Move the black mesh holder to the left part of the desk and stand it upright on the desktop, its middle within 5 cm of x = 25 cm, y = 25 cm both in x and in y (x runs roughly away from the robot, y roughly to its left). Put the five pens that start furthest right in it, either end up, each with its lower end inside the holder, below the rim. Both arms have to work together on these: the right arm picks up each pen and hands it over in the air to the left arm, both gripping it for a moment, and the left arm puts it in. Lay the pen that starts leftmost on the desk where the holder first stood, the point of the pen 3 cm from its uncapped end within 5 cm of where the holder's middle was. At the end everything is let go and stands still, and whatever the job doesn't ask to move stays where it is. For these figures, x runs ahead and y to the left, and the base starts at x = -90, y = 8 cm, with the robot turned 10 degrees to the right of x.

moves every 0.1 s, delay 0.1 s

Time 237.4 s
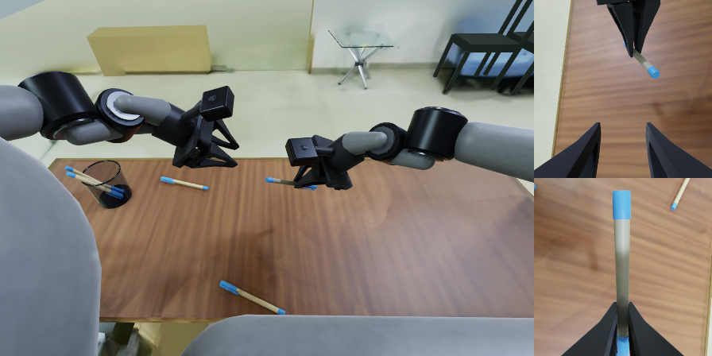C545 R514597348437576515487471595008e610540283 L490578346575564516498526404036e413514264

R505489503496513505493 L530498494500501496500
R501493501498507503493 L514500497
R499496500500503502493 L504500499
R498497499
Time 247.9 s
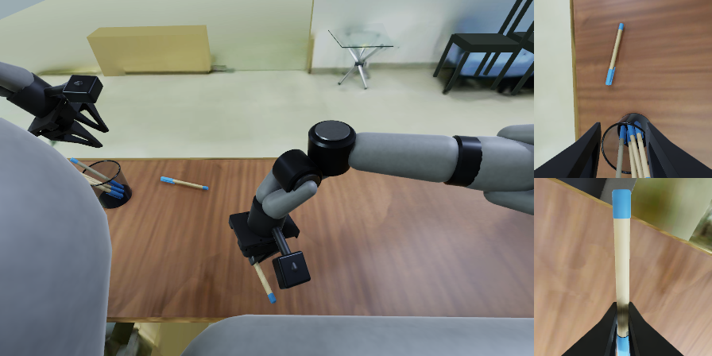C545 R494609315473595483408469476008e591547300 L425579359546586522498525403036e413513263

R514486519488531507493 L551491487500502492500
R514487519489531507493 L551492487500502492500
R514486522489531507493 L550492488501502492500
R514487522489530507493 L550492487500503491500
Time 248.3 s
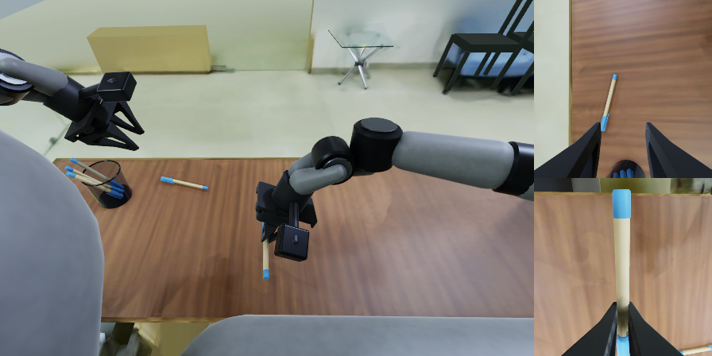C545 R499605322459590484409461517008e600546293 L443576355554581521498526403036e413510258

R514488523489530507493 L551492487500503491500
R514488522490530507493 L551492487500502492500
R514489523490531507493 L552492486500502492500
R514489523490531508493 L552492487500503491500
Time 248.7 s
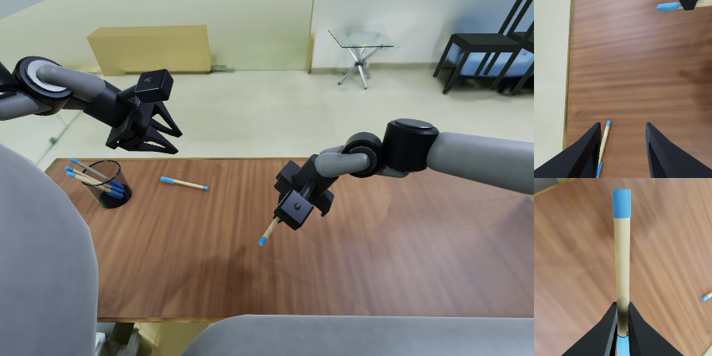C545 R504601331445583492430459558008e607543287 L463573349564574519498526403036e414508256

R514488523490530508493 L552493487500503491500
R514488523490530507493 L552498489500502492500
R513488523490530507493 L555501490499503491500
R513489522490529507493 L551508494499503492500
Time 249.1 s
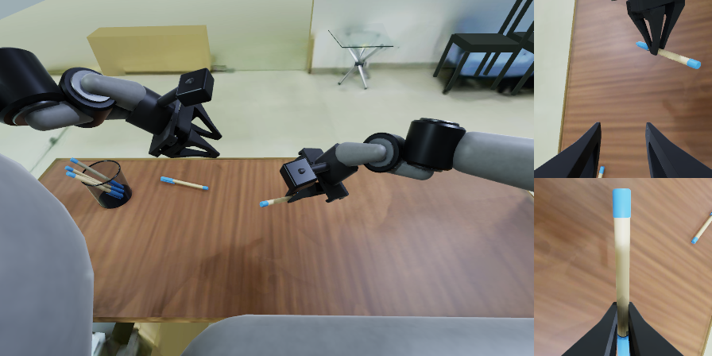C545 R511598342437577509471466589008e610541282 L485572345574565517499527404036e414510260

R513489522490528507493 L546514497499503494500
R511490519493522505493 L533517498499502496500
R508491515495515504493 L523514499
R503494507497507503493 L511507499
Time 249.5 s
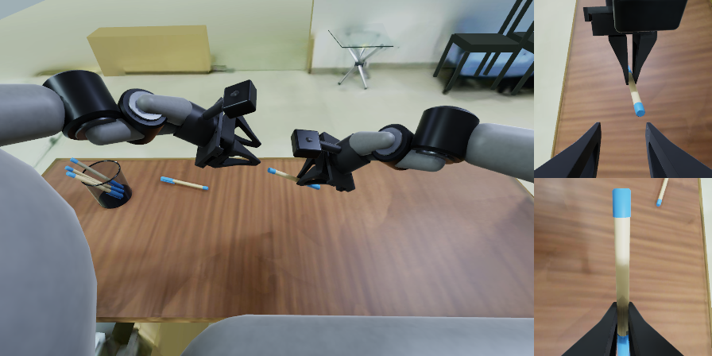C545 R515595348436574519497474596008e611540281 L497576345577562516499526404036e414514265

R501496503499503501493e499494501 L505503498
R500497501e499493500 L502501498
R499496501 L502501498
R499496502 L502501498
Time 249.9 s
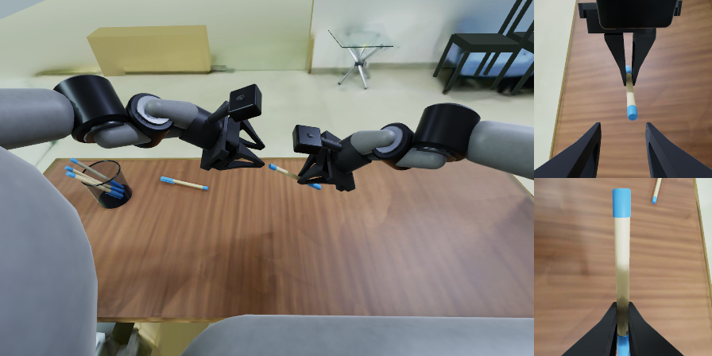C545 R515595348436574519499475597008e611539282 L497577345577562516499526403036e414515266

R499496501 L502501498
R499497501
R499497501
R499497501
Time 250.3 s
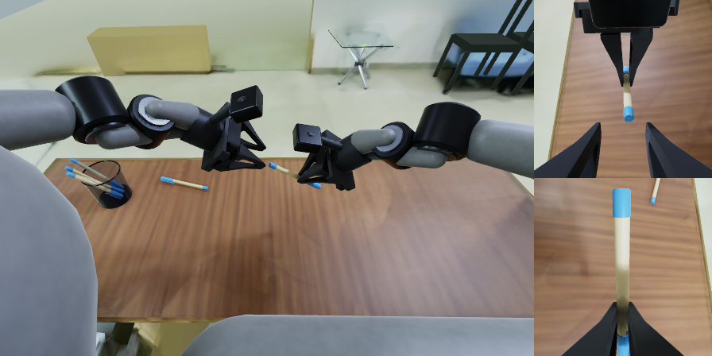C545 R515595348436574519500475597008e611539282 L497577345577562516499526403036e414515267

R500498501
hold
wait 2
L502502500
L503505500
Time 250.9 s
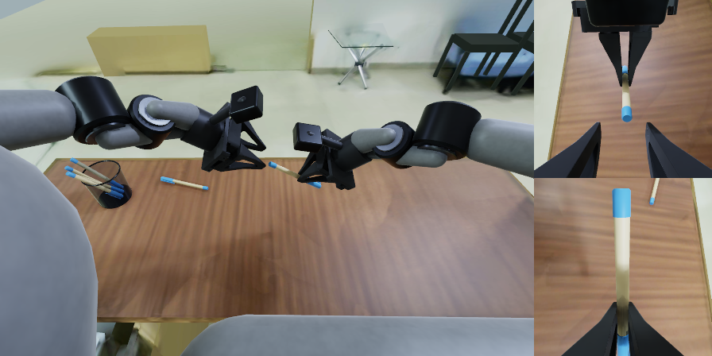C545 R515595348436574519500475597008e611539282 L498578345577562516499526403036e414515267

L507510501
L509513502
L513514502
L514513503
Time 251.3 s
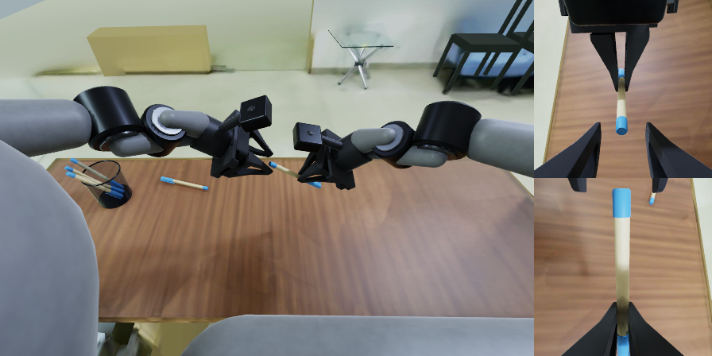C545 R515595348436574519500475597008e611539282 L503583344577561515498526403036e415518271

L510509504
L506506504
L501503503
L499501502
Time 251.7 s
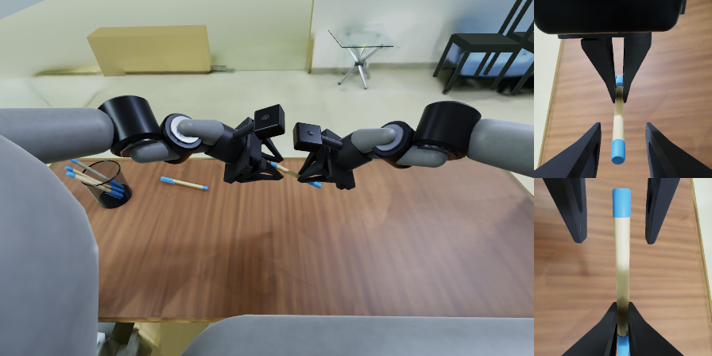C545 R515595348436574519500475597008e611539282 L506585345578561514498526403036e415521273

L498500502500499500465
L497500502500499500465
L497500502500499500479
L498501500499500501493
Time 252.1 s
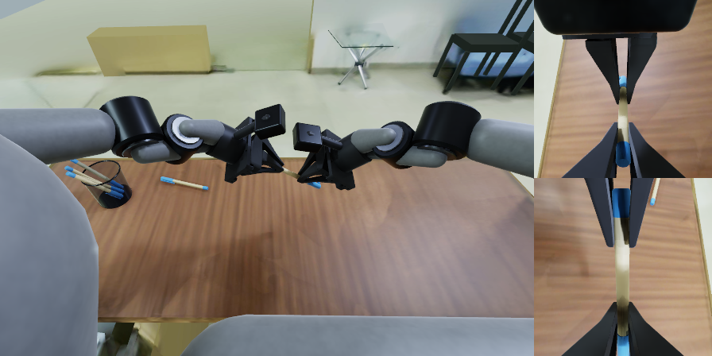C545 R515595348435574519500475597008e611539282 L506585345578561516499527404008e415521274

L499501500499500500493
L498501500499500500493
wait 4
R500499500501500500529
R500499500501500500529
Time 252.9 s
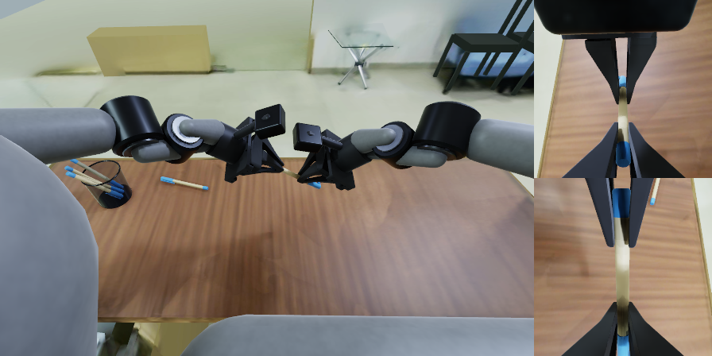C545 R515595348435574519500475597013e611539282 L506585345578561515498526403008e415521274

R500499500500500500523
R500501498499500500506 L501496501
R500501498 L501496502
L501497501
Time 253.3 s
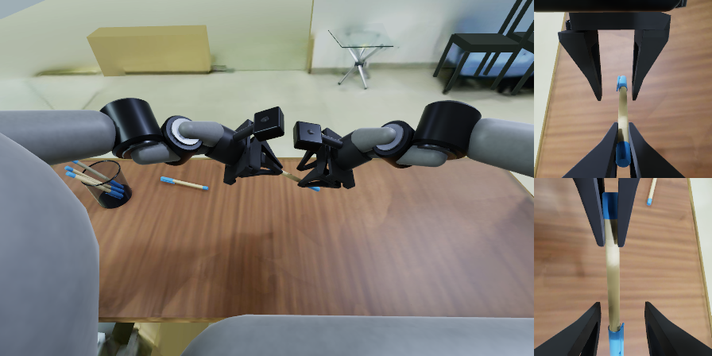C545 R515594349435574520500474597035e612537280 L505586345578562514498525403008e415520273

L502497501
R509493497 L493491499501500501493
R517486495 L483486498
R538480493 L463481499500499504493
R553479491 L450478500500498507493
R567489492 L439479506501497509493
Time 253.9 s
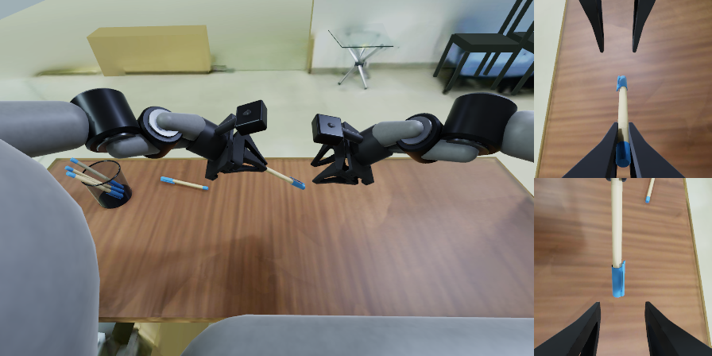C545 R531587346435573520500473596035e616527270 L490580345572567516498525403008e414514265

R568496493 L436483508501497510493
R552500494 L433490511501497511493
R541503496 L434493511501497511493
R516500497 L434494511501497510493
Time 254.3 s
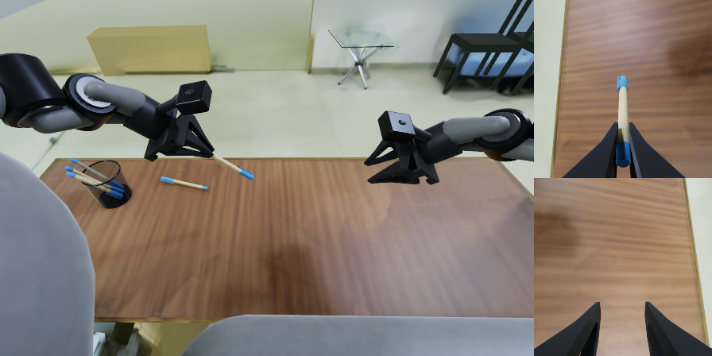C545 R550587344436574521501473596035e618517259 L464576349561577519499525403008e414509257

R504500498 L434494510500498510493
L434494511500498511493
R498500498 L435496510500498511493
R498499499 L436497509500498510493
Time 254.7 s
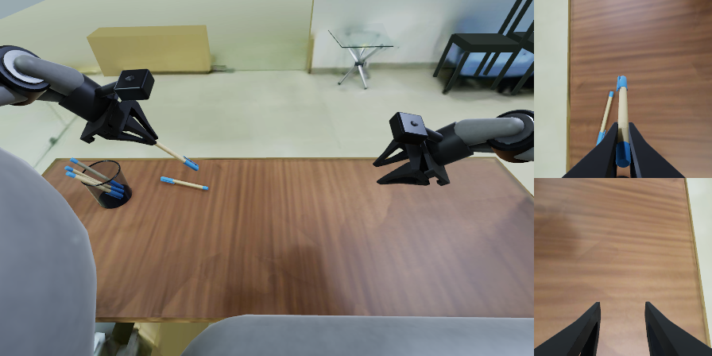C545 R551587344436574521501473596035e617516258 L437574354548585522498526403008e413508257

R498499499 L436497510500497510493
R498499499 L437497510500497510493
L439497510499499510493
L441498509499499510493
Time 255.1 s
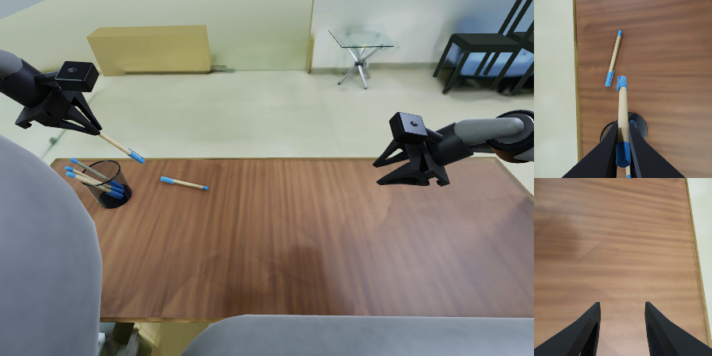C545 R550587344436574521501474596035e617516258 L413572358536590524499526403008e413510260

L443499509499498509493
L459501507499499506493
Re496495501 L472502505499500504493
Re496495501 L489503503
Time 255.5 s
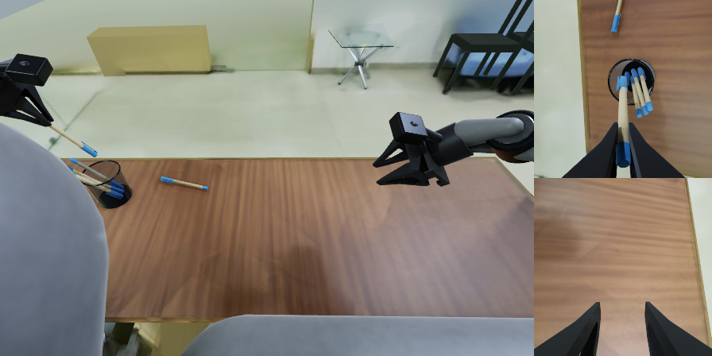C545 R550588343435574520501475597035e617516258 L393571361526593525500526403008e413513265

R500497503 L499502502
R500495504 L501502500
R500502498
R500504497
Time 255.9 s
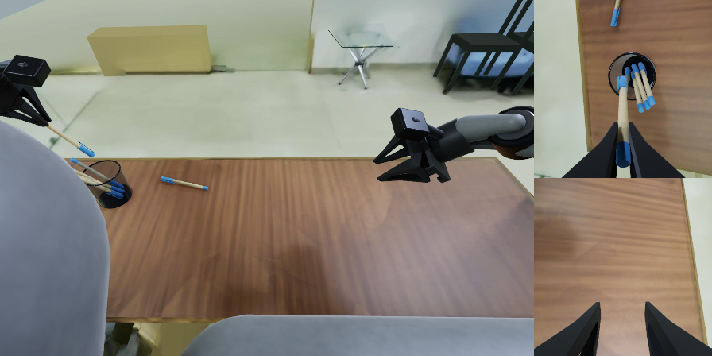C545 R550587343435574520501475597035e617515258 L393571362526593525499526403008e413514267

hold
hold
hold
hold
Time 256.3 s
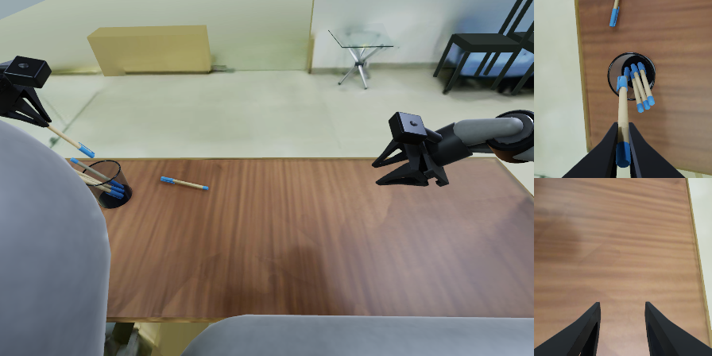C545 R550587343436574520501474597035e617515258 L393571362526594524498525403008e413514267

hold
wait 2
L502511501
L504522502
L508543504
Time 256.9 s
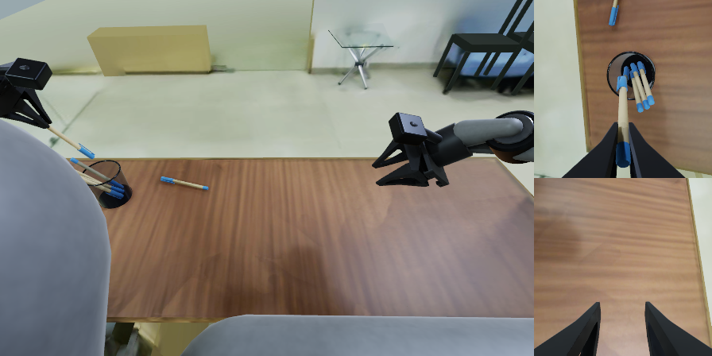C545 R550587343435574520501474597035e617515258 L393576362525594525499526403008e412517268

L510559503
L512558503
L511547503
L507528503
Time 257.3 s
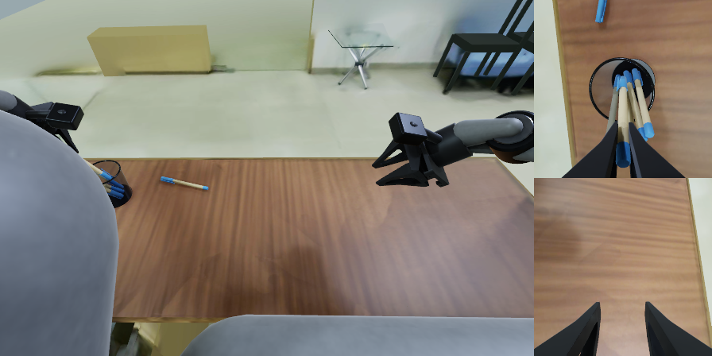C545 R550587343435574520501474597035e617515258 L397595363526594523498525403008e412522271

L504517502
L500508501
L499503501
L499500501501499500519
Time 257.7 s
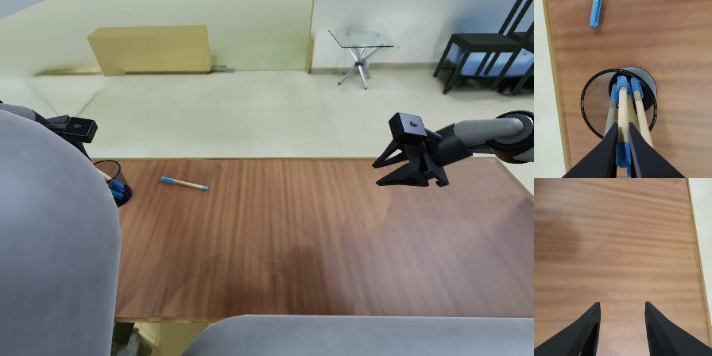C545 R550587343435574520501474597035e617515258 L398599364526594523497525403008e412524273

L499500501501499500519
L500500500501499500516
hold
hold
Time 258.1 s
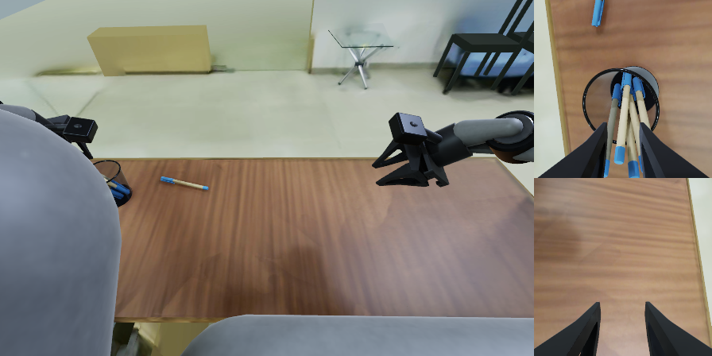C545 R550587343435574520501474597035e617515258 L398600364526593524498526403026e412524273

hold
hold
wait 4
L500491500
L500483500
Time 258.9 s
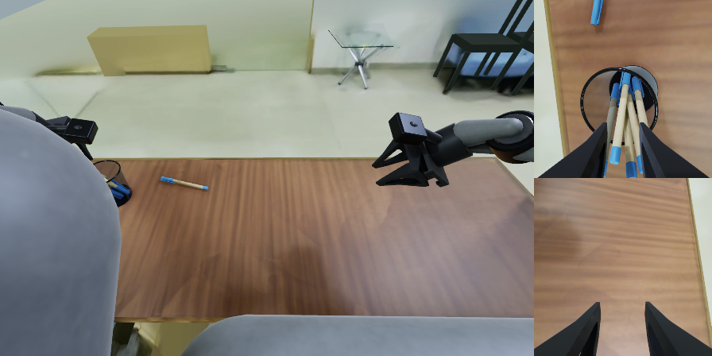C545 R550587343435574520501474597035e617515258 L398600364526593525498526403026e412523272

L501466500
L502455498
L506451493
L510453488
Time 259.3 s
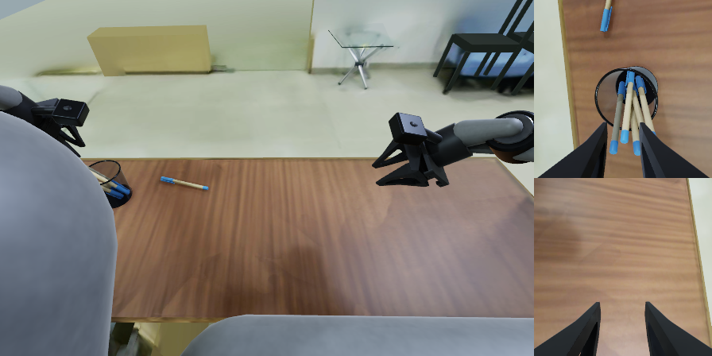C545 R550587343435574520501474597035e617515258 L400583362526593525498526404026e412517267

L510465488
L507474491
L503488494
L501497497
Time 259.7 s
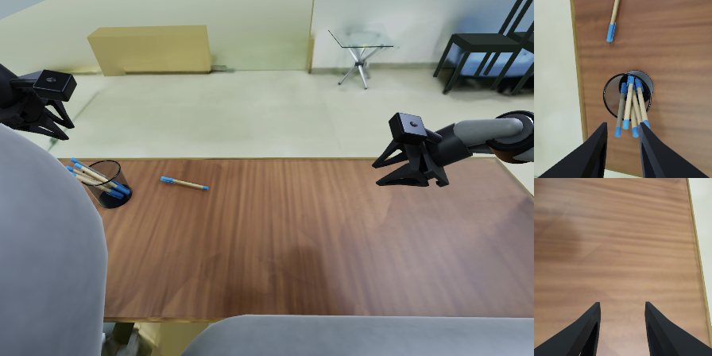C545 R550587343435574520501474597035e617515258 L403575359525593526498527404026e413511262

hold
hold
hold
hold
hold
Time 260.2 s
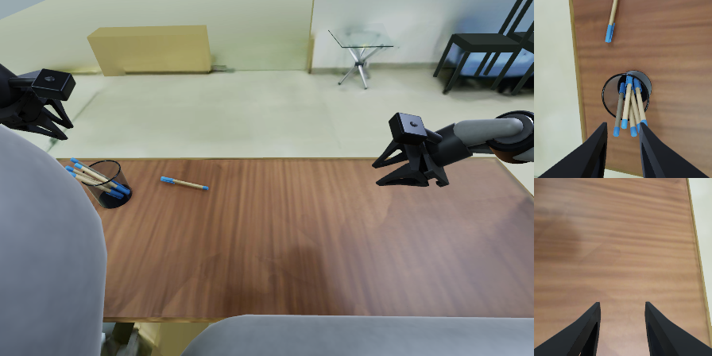C545 R550587343435574520501474597035e617515258 L403575359525593525498527404026e413511261

hold
hold
hold
hold
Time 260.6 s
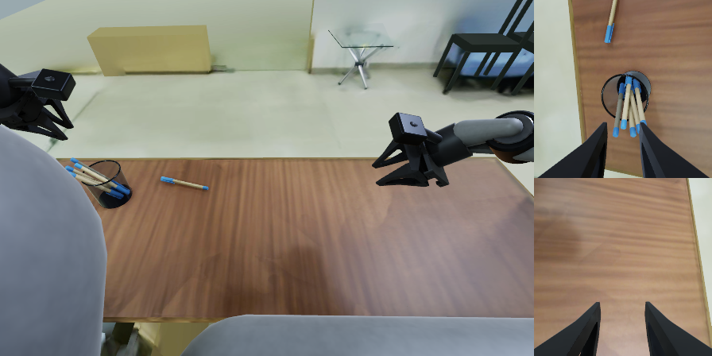C545 R550587343435574520501474597035e617515258 L403575359525593525498526404026e413511261

hold
hold
hold
hold
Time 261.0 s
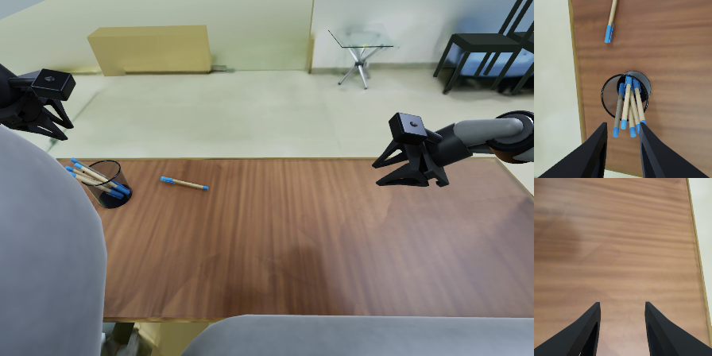C545 R550587343435574520501474597035e617515258 L403575359525593525498526404026e413511261

done
